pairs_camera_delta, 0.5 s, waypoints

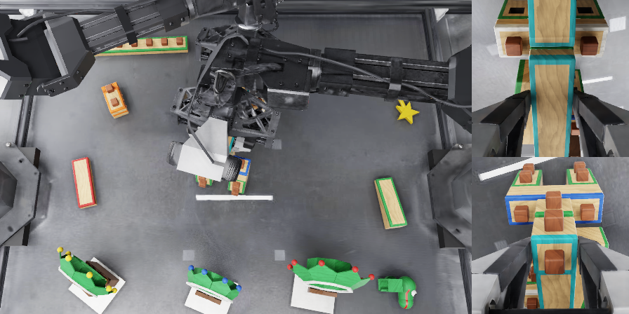R -21 -21 681, -4 42 91, -97 -25 7, 31. L 6 -112 735, -9 62 78, 97 24 -8, 31. Camera 806, 0 -29 -96

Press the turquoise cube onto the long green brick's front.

R: position x=+4 y=+1 z=+17 rotation rx=+1.5 ry=+1.7 rz=-0.7 grip=-31 | L: position x=-1 y=-1 z=+2 rotation rx=+0.1 ry=-0.4 rz=-0.2 grip=-31
